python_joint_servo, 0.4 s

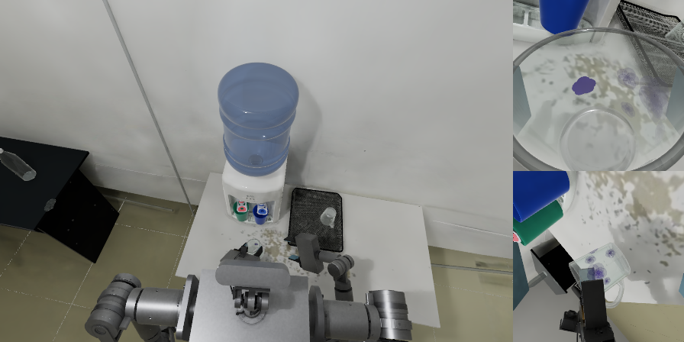R joints 97 -105 71 116 21 -90 -100, 315 -144 156, 36 67 -65, -68 -29 -67, 82. L joints -62 -102 153 -97 71 40 -72, 318 23 111, 77 -44 -45, -29 -88 38, 72. Camera -104 -18 1386, 55 3 -83, 7 -100 0
right.servo_j([1.698, -1.833, 1.231, 2.024, 0.367, -1.568, -1.742])
right.gripper.move(0.082)
left.servo_j([-1.076, -1.776, 2.674, -1.688, 1.232, 0.699, -1.249])
left.gripper.move(0.072)

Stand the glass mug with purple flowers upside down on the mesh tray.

left.servo_j([-1.114, -1.818, 2.671, -1.665, 1.096, 0.710, -1.599])
left.gripper.move(0.066)
